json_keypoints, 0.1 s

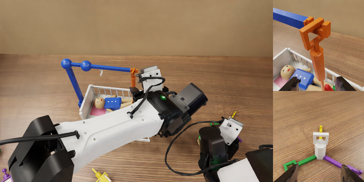R 331 -276 60, 77 -52 -37, -56 -83 1, 45. L 381 26 224, 82 49 -31, 48 -87 -10, 35. Camera 7 -5 703, 60 6 -80, 5 -100 -4
{"right": {"points": [239.4, -213.1, 104.7, 349.5, -249.2, 59.6, 313.1, -302.9, 60.4]}, "left": {"points": [283.5, -32.6, 261.6, 394.7, 2.1, 221.8, 368.2, 49.9, 227.1]}}

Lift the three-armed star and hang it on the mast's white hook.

{"right": {"points": [240.2, -212.3, 107.7, 350.5, -251.3, 65.5, 312.4, -304.6, 65.8]}, "left": {"points": [283.5, -32.6, 261.6, 395.0, 1.7, 221.9, 367.9, 50.4, 227.3]}}
